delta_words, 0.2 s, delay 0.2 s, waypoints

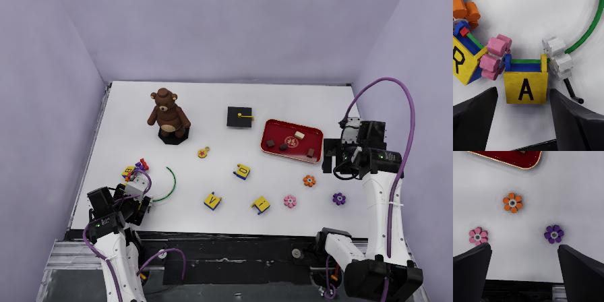R 344 753 400, 0 82 57, 100 0 1, 69. L -311 909 326, 16 72 67, 90 16 -39, 57. Camera 949, 0 86 52, 100 0 0

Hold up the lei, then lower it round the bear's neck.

R down 1 cw 1 open 1 L right 1 down 6 away 1 tipaway 0
